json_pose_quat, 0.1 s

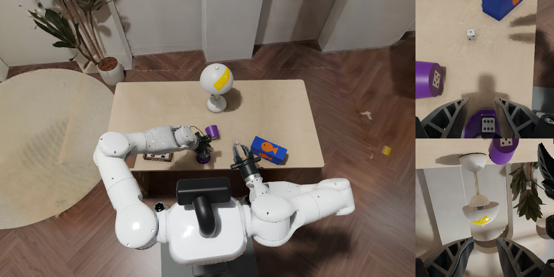R 392 -178 178, 96 26 5, -26 96 11, 33. L 434 -42 74, 14 -53 -83, -98 -19 -4, 26. Camera -133 0 1251, 47 -3 -88, -6 -100 0
{"right": {"position": [0.392, -0.178, 0.178], "rotation": [0.711, -0.052, 0.688, 0.135], "gripper": 0.033}, "left": {"position": [0.434, -0.042, 0.074], "rotation": [0.166, 0.736, -0.612, 0.235], "gripper": 0.026}}

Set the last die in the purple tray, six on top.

{"right": {"position": [0.371, -0.192, 0.181], "rotation": [0.711, -0.050, 0.688, 0.137], "gripper": 0.034}, "left": {"position": [0.447, -0.074, 0.076], "rotation": [0.171, 0.737, -0.607, 0.241]}}
